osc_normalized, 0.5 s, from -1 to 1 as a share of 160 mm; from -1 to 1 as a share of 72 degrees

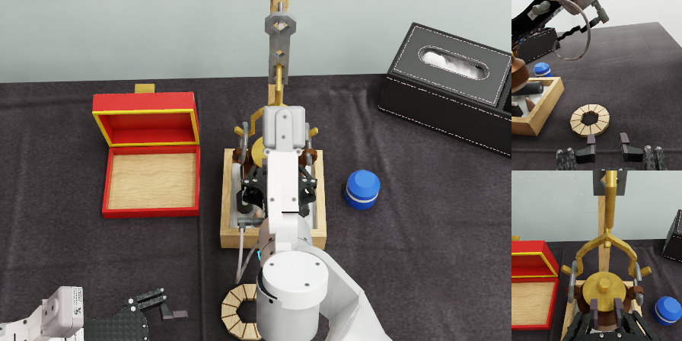R 553 -11 157, 90 4 -44, 4 -100 -1, 20. L 365 109 65, 20 -94 -28, -98 -18 -10, 31. Camera 89 13 838, 56 0 -83, 1 -100 0

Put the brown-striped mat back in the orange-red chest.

[-0.055, -0.494, 0.094, -0.001, -0.001, -0.002, 0.46, 0.111, -0.329, -0.151, 0.409, 0.115, -0.097, 0.11]
